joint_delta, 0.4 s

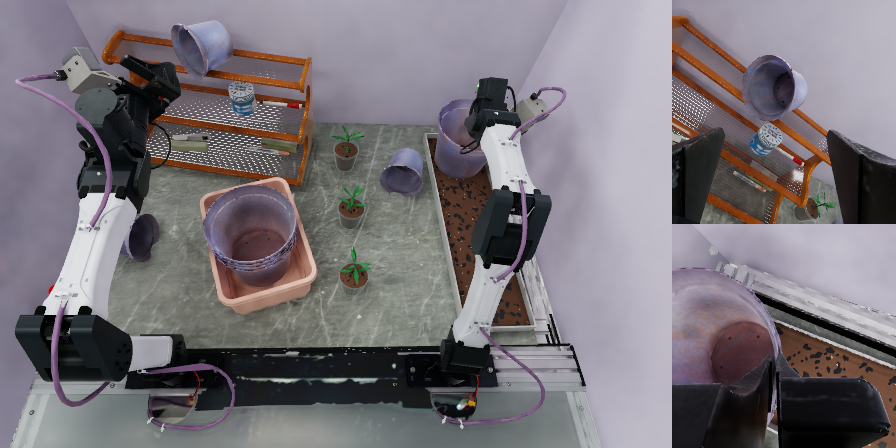R joints -7 122 113 -41 40 47, 518 -461 182, 41 -70 -58, -90 -40 -15, 3. L joints 0 75 75 5 -8 -35, 442 308 424, 99 13 9, 5 -80 60, 88. Camera -179 -3 950, 51 -4 -86, -1 -100 4

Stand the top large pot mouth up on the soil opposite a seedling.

R500486467534501496497
